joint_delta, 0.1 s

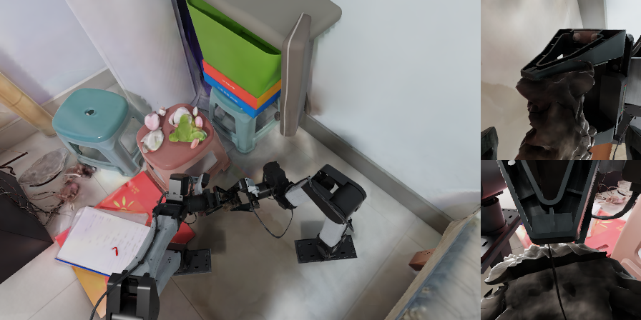R joints 37 103 27 53 -60 -21, 186 61 208, -15 97 -19, 99 16 2, 67. L joints -12 55 24 -23 53 -38, 179 84 233, 18 -86 -49, 2 -49 87, 86. Camera -105 41 1089, 45 -3 -89, -9 -100 -2

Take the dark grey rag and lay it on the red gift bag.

R500500500500500500497 L464517481568470436499
